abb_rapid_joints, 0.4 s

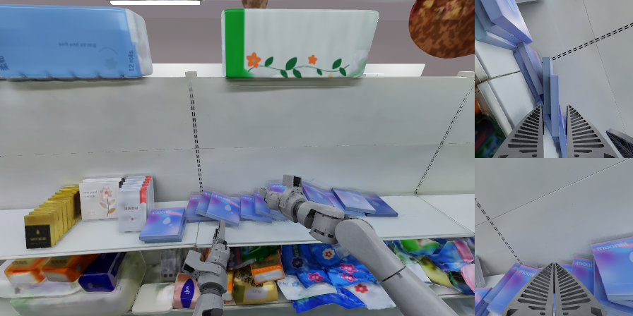R joints -68 -28 -15 -116 58 -33 -20, 529 -86 169, 86 36 -35, 23 -90 -36, 0. L joints 82 12 40 -86 -79 -41 -4, 435 82 61, 100 -3 -6, 4 -38 92, 44. Base. Camera -109 25 649, 89 -2 -46, -2 -100 0
T_ROB_R: MoveAbsJ [-68.3,-28.3,-15.3,-115.7,57.7,-33.0,-19.5], vmax, fine, tool0;
T_ROB_R: g_MoveTo 0.0;
T_ROB_L: MoveAbsJ [81.9,11.8,39.8,-86.4,-79.2,-41.1,-4.4], vmax, fine, tool0;
T_ROB_L: g_MoveTo 43.5;
Set_base [0.0,0.0,0.0];

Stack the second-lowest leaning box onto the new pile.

T_ROB_L: MoveAbsJ [81.9,11.7,40.1,-86.4,-79.3,-41.1,-4.3], vmax, fine, tool0;
T_ROB_L: g_MoveTo 45.8;
